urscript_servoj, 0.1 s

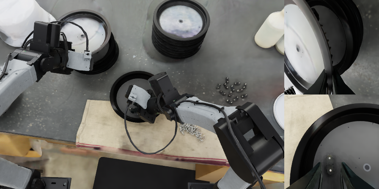R joints 36 102 49 -2 -25 -30, 285 -7 37, 18 65 -74, 96 -27 -1, 28. L joints -11 93 69 -27 0 86, 425 216 155, 62 -12 -78, -77 7 -63, 10. Camera -33 -28 840, 42 0 -91, 4 -100 2
servoj([0.6245, 1.7810, 0.8619, -0.0332, -0.4381, -0.5257]) # right
rq_move(183) # right
servoj([-0.1976, 1.6146, 1.2047, -0.4785, 0.0032, 1.4924]) # left
rq_move(230) # left

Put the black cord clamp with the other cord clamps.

servoj([0.6461, 1.8386, 0.8731, 0.0092, -0.4133, -0.5211]) # right
rq_move(186) # right
rq_move(255) # left
